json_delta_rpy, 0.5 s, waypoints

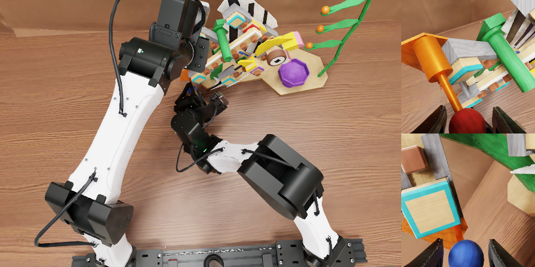R 462 47 116, 98 -3 -19, -17 -50 -85, 37. L 462 41 320, 63 -25 -73, -37 -93 -1, 38. Camera 44 46 888, 34 -2 -94, -6 -100 0

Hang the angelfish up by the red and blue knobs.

{"right": {"rotation": {"roll": -0.1, "pitch": 0.0, "yaw": 0.0}, "grip": 0.28}, "left": {"position": {"x": -0.8, "y": 0.6, "z": 2.0}, "rotation": {"roll": 0.0, "pitch": 0.0, "yaw": 0.4}, "grip": 0.29}}
